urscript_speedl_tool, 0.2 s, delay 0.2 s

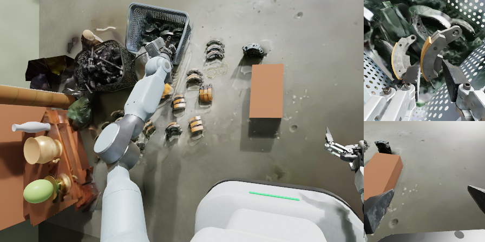R 201 763 -4, -14 59 79, 99 0 17, 101. L -472 903 378, -23 78 59, 93 0 36, 29. Camera 991, -41 91 1, 91 41 0

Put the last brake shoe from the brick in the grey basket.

speedl(in_tool([0.000, 0.000, 0.000, 0.00, 0.00, 0.00]), a=5) # right
rq_move(0) # right
speedl(in_tool([0.002, 0.003, -0.001, -0.01, -0.01, -0.01]), a=5) # left
rq_move(140) # left
